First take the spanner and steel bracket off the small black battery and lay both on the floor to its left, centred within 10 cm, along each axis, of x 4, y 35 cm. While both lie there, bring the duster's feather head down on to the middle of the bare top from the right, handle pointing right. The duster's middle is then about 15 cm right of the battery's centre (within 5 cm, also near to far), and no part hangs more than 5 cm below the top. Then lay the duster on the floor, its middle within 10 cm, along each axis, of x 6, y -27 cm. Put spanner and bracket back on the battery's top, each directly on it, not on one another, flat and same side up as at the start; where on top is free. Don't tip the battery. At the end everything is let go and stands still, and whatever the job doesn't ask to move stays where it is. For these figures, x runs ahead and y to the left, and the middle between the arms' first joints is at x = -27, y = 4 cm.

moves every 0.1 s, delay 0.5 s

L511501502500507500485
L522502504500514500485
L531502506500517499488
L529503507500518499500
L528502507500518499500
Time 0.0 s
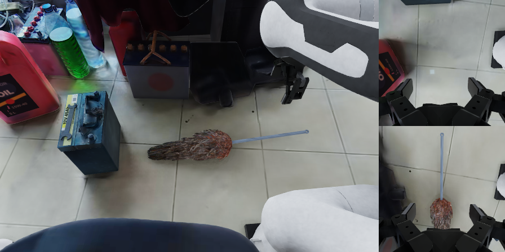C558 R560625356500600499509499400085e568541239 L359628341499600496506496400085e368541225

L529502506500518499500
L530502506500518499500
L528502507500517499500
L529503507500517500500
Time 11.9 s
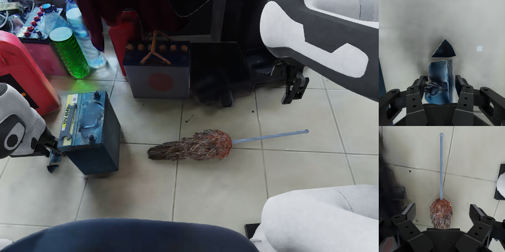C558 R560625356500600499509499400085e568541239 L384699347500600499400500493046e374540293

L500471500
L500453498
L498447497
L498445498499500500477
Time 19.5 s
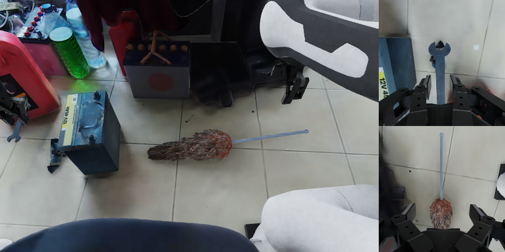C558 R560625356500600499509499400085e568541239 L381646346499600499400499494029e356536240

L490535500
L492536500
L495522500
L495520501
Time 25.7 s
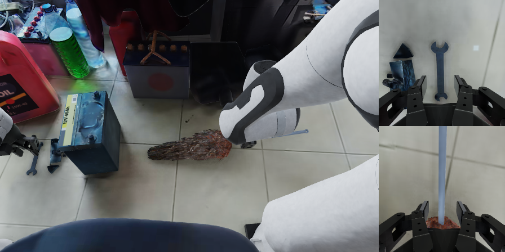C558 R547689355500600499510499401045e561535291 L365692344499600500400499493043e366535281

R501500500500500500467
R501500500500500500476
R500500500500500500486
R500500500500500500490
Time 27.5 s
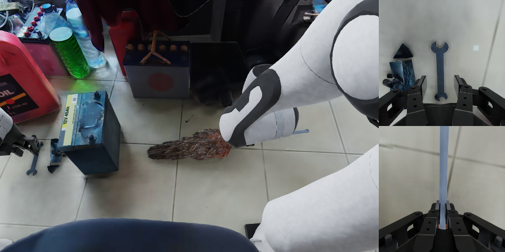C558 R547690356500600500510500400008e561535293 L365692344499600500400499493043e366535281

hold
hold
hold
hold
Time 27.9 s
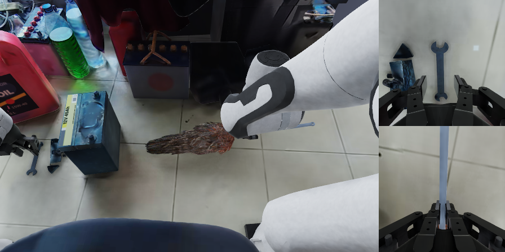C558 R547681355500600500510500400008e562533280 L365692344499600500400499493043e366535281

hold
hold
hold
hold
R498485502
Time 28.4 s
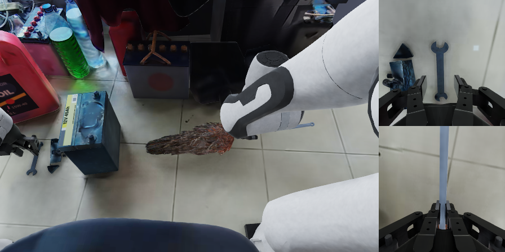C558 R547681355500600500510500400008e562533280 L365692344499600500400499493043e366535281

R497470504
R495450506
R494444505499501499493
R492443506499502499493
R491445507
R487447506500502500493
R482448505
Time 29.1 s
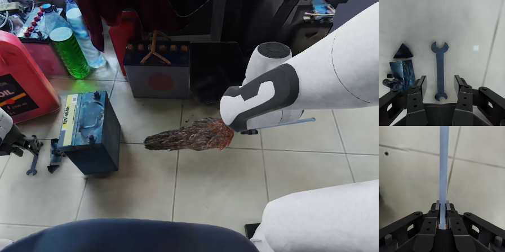C558 R546673357499600500510500401007e564533273 L365692344499600500400499493043e366535281

R470454503
R463460502499502499493
R461478500
R465490499
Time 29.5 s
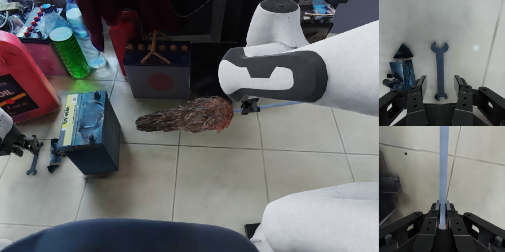C558 R542650361500600500508500400007e566535256 L365692344499600500400499493043e366535281

R467498498
R479497499
R478497499
R474501498
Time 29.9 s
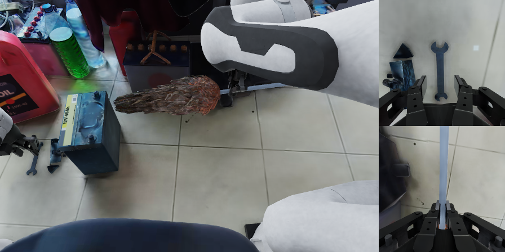C558 R529632362499600500507500400007e566536252 L365692344499600500400499493043e366535281

R463501497
R476501498
R480500499
R474500499
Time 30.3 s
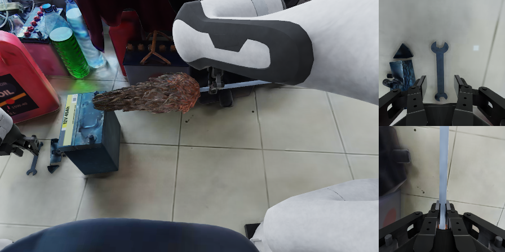C558 R517630362499600500507500400007e565535256 L365692344499600500400499493043e366535281

R461501498
R476501499
R480501500
R475500499
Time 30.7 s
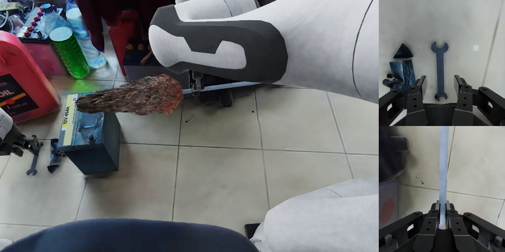C558 R505631361499600500506500400007e562534262 L365692344499600500400499493043e366535281

R462501497
R477501499
R483507502
R482512501
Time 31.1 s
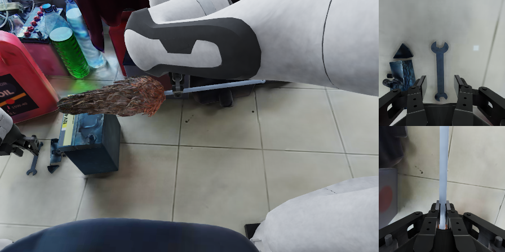C558 R494631360499600499507499400007e560533266 L365692344499600500400499493043e366535281

R476515499
R482511500
R491504501
R495506500
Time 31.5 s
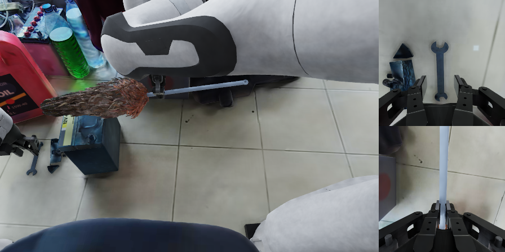C558 R482632359499600499507499400007e556533272 L365692344499600500400499493043e366535281

R499509500
R501511501
R501508501
R500506501
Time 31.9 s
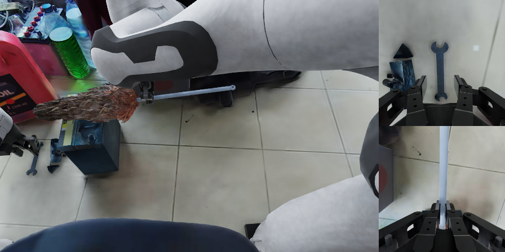C558 R474637358499600499506499400007e554534278 L365692344499600500400499493043e366535281

R500506500
R500508500
R500507500
R501504500
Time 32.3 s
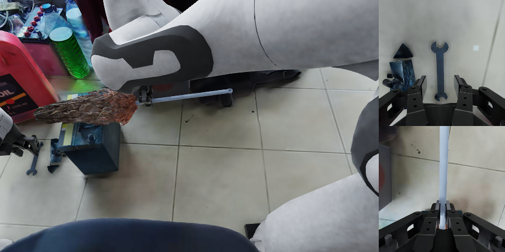C558 R473641358499600499506499400007e553534280 L365692344499600500400499493043e366535281

R501502500
hold
hold
hold
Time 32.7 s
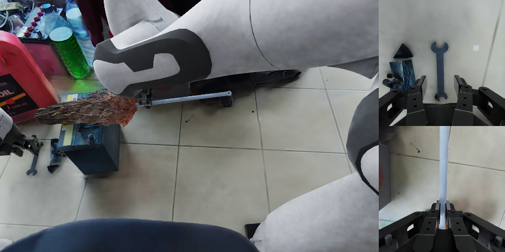C558 R473643358499600499506499400007e552534281 L365692344499600500400499493043e366535281

hold
hold
hold
hold
hold
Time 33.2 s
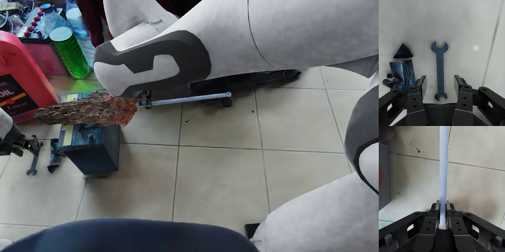C558 R473643358499600500506500400007e552534282 L365692344499600500400499493043e366535281

R500499500
R500497500
R502482500
R504467500
R517466500
R528479498
R536490499
R520493499
R519493498
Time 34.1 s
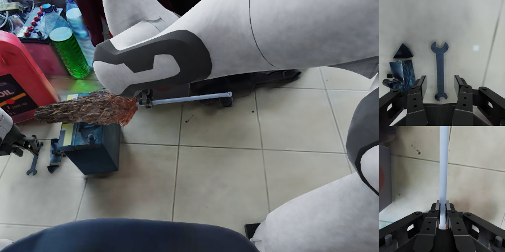C558 R474640359500600500506500400007e553534280 L365692344499600500400499493043e366535281

R525498498
R537498500
R523495499
R520496497
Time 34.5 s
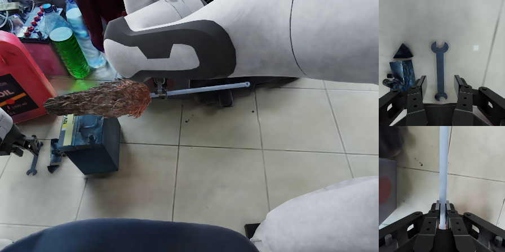C558 R485632359501600500506500400007e557533271 L365692344499600500400499493043e366535281

R526497498
R538497500
R523497499
R519497498
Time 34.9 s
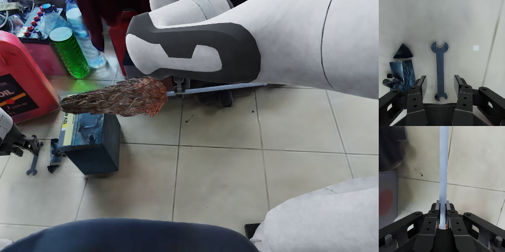C558 R497632359501600500506500400007e560533264 L365692344499600500400499493043e366535281

R525497499
R538496500
R524497499
R519499498
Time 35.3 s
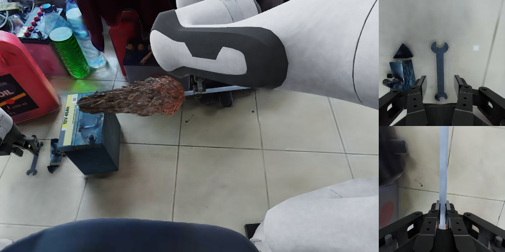C558 R510631359501600500505500400007e563534258 L365692344499600500400499493043e366535281

R525501499
R538501500
R524500499
R516508499
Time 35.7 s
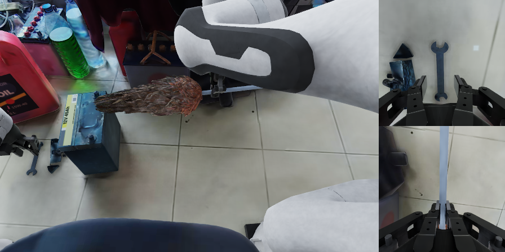C558 R520631360501600500505500400007e565535254 L365692344499600500400499493043e366535281

R518517499
R528524499
R517513500
R507515500
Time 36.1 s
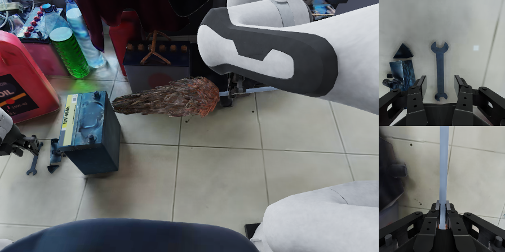C558 R532632359501600499505499400007e567536250 L365692344499600500400499493043e366535281

R506523499
R512536498
R508523501
R502519502
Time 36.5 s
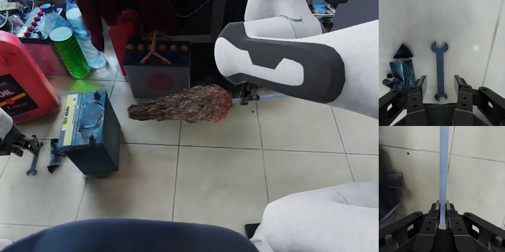C558 R541640359501600499505499400007e567536250 L365692344499600500400499493043e366535281

R500523500
R503537498
R502524500
R501520502
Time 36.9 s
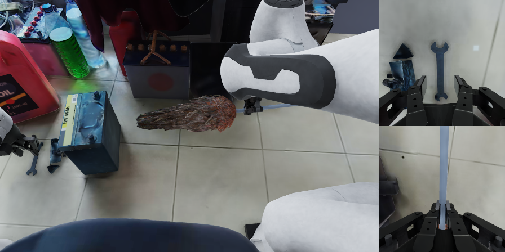C558 R545652358501600499506499400007e566535254 L365692344499600500400499493043e366535281

R500524501
R501537499
R501525501
R501520502
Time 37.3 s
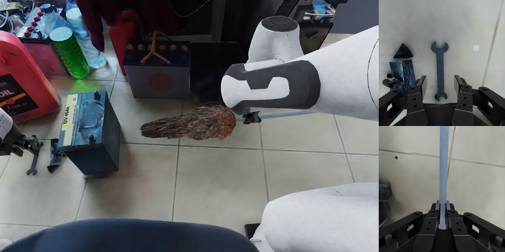C558 R546662357501600499506499400007e565534261 L365692344499600500400499493043e366535281

R501521501
R501528499
R501523501
R500511503
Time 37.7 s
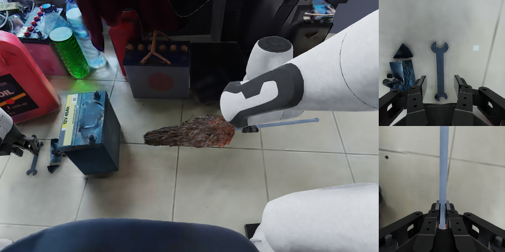C558 R547674356500600499506499400007e563533272 L365692344499600500400499493043e366535281

R500509502
R500509502
R501509502
R500507502
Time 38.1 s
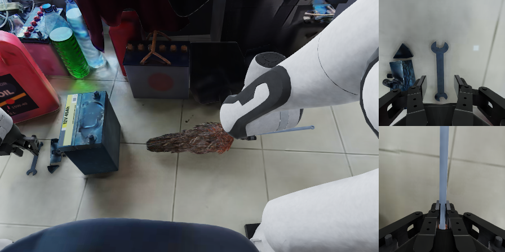C558 R547685356500600499506499400007e562534285 L365692344499600500400499493043e366535281

R500505502
R500506502
R500506502
R500505502
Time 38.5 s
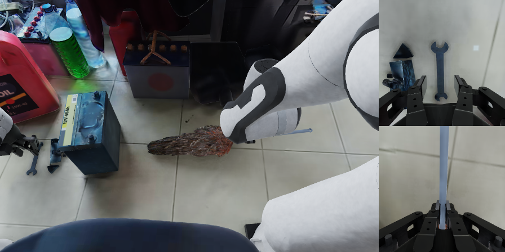C558 R548688355500600499506499400007e561534290 L365692344499600500400499493043e366535281

R500502502
R500500502
R500499502
R500499502
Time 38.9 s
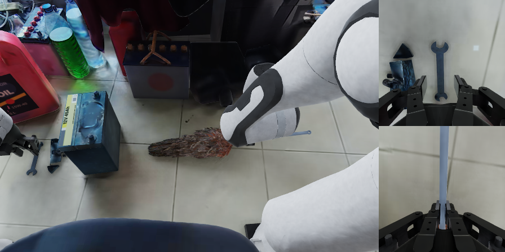C558 R548691355500600499506499400007e561535294 L365692344499600500400499493043e366535281

R500499502
hold
hold
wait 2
R500500500500500500538 L500510500
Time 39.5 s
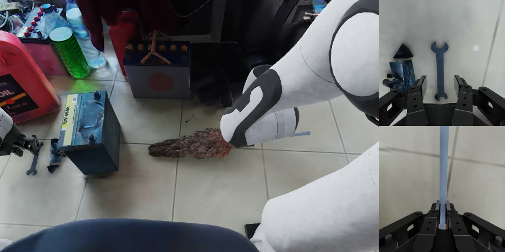C558 R548692355500600500506500400007e561536296 L365692344499600500400499493043e366536282

R500500500500500500538 L499520501500501500500
R500499500500500500535 L499522501
R500499500500500500527 L501516502
R500484500500500500518 L501507502
R500469500500500500509 L499506501
R500469499 L500505501
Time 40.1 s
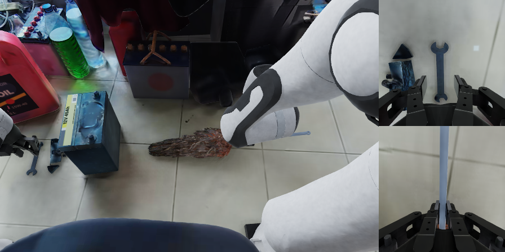C558 R548692356500600500506500400014e561536295 L365694343499600500400499493043e367536284

R500472497 L500503501
R500476498
R500470500 L499501500
R500480498
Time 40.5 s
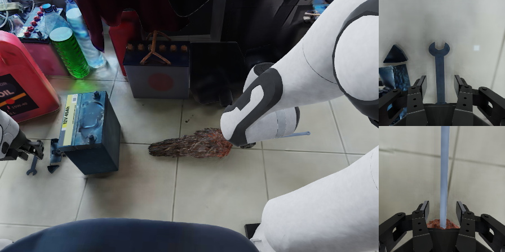C558 R548689356500600500506500400045e561535292 L365700344499600500400499494043e370539293

R500495498 L501501501500500500460
R500503499 L500500501500500500460
L500500501500500500460
L500500500500500500469
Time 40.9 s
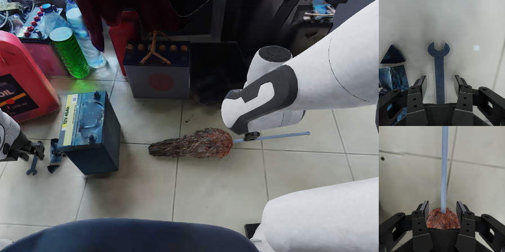C558 R548676356500600500506500400045e563533276 L365701344499600500400499494043e370540294

L500500499500500500471
L500500499500500500471
L500500499500500500471
hold
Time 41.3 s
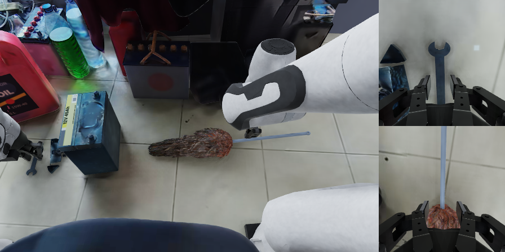C558 R548673356500600500506500400045e564533270 L365701344499600500400499494030e370540295

hold
hold
hold
L500493500
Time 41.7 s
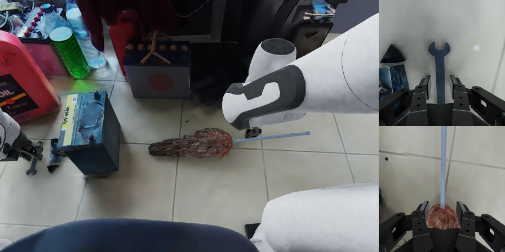C558 R548673356500600500506500400045e564533270 L365701344499600500400499494029e370540293

L500487500
L501483501
L500488501
L499492501
L500492502
L500490502
L500491501
L499492500
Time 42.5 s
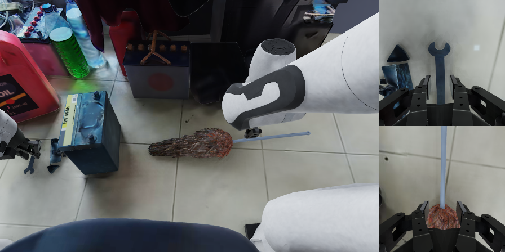C558 R548673356500600500506500400045e564533271 L365696343500600500400500494029e369538288

L500493501
L500495501
L500498501
L500499501
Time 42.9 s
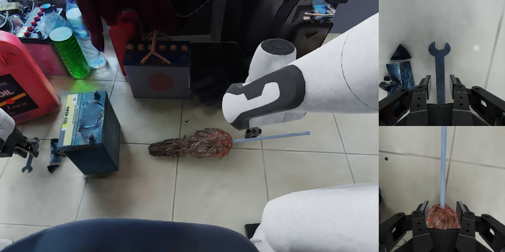C558 R548673356500600500506500400045e564533271 L365694344499600500400499494029e367536285

L500498502
L500498502
L499499502
hold
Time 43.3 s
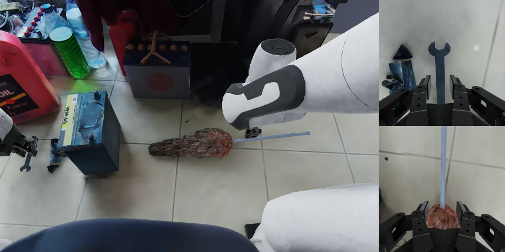C558 R548673356500600500506500400045e564533271 L365692343500600500400499494029e366536282

hold
hold
hold
L503486501
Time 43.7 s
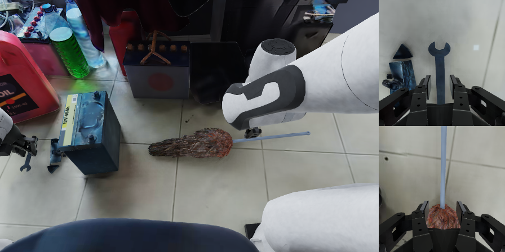C558 R548673356500600500506500400045e564533271 L365692344499600500400499494029e365535281

L506472502
L510454503
L510449502499499500490
L511447502
L512448503500498500490
L513449502
L516450502
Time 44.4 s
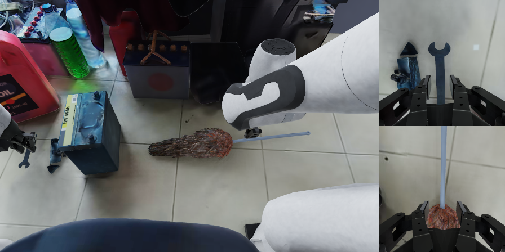C558 R548673356500600500506500400045e564533271 L367684345500600500400500494029e362534273

L524452504
L529455506499498501490
L532470505
L532482505
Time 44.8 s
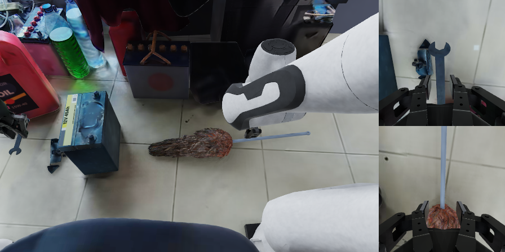C558 R548673356500600500506500400045e564533271 L372663346500600500400500493029e356534251

L531490505
L532495506500499500490
L534499506
L535505505500498500490
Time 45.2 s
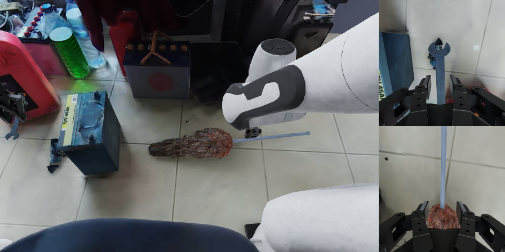C558 R548673356500600500506500400045e564533271 L382643348500600500400500491029e354536241

L533509506
L527510505
L522510504
L517508504
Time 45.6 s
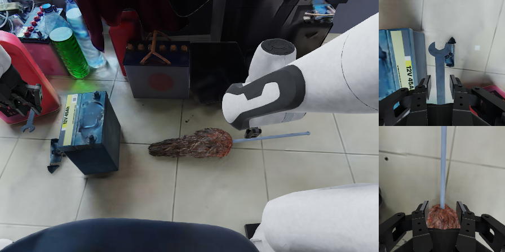C558 R548673356500600500506500400045e564533271 L396639350500600499400500491029e356535245

L513505503
L507507502
L503509501
L502510500
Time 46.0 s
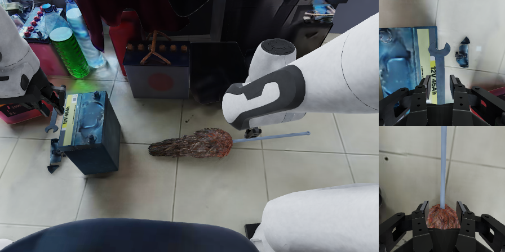C558 R548673356500600500506500400045e564533271 L409644352500600499401499489029e360533253

L502509500
L502507500
L502507501
L502507501
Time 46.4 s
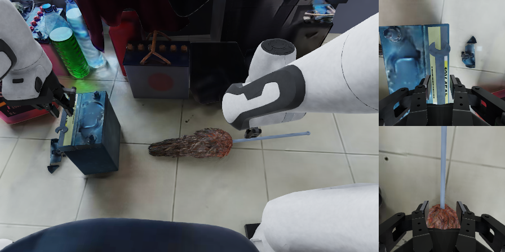C558 R548673356500600500506500400045e564533271 L412646353499600499401499489029e363533257

L502505501
L502502500
hold
hold
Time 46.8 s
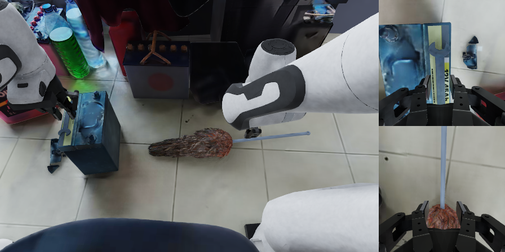C558 R548673356500600500506500400045e564533271 L413649353499600499401499489029e364533258

hold
hold
L500500500500499500514
L500500500500499500514
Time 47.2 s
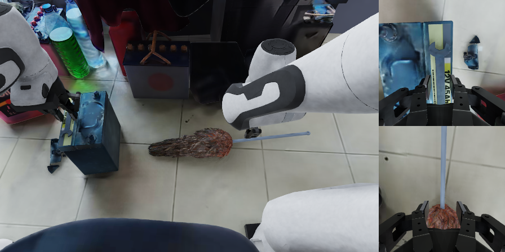C558 R548673356500600500506500400045e564533271 L413651353500600499401499489029e364533260

L499500500500500500514
L500499500500500500508
L499486500
L498473500
L485470496500500500527
L473479493499500500527
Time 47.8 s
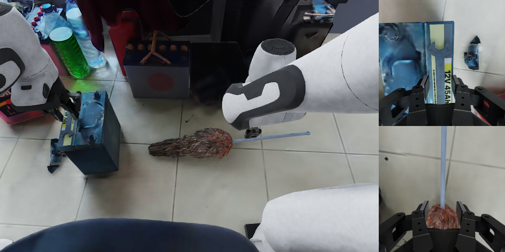C558 R548673356500600500506500400045e564533271 L413651353500600499401500488039e364533259

L470489493500500500524
L470496494500501500516
L469502492500501501508
L465507492
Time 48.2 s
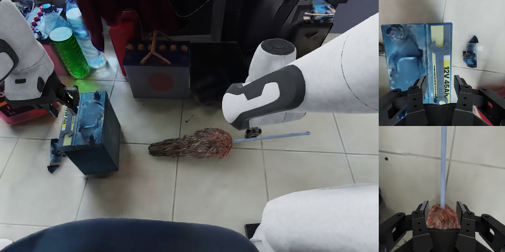C558 R548673356500600500506500400045e564533271 L412642353500600500401500488046e362533255

L470514494
L475521495
L478526496
L483529498
